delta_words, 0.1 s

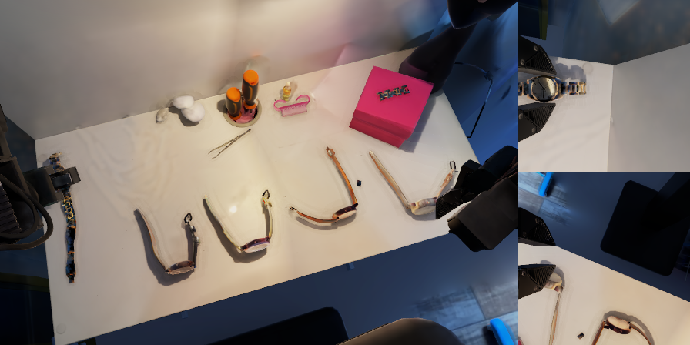R 295 609 144, -8 99 -6, -61 0 79, 22. L -349 673 229, -15 89 44, 95 1 32, 33. Camera 698, 0 94 34, 100 0 0

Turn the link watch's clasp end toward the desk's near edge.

R right 0 tipaway 0 open 1 L right 2 down 2 tipnear 8 tipright 3 close 13
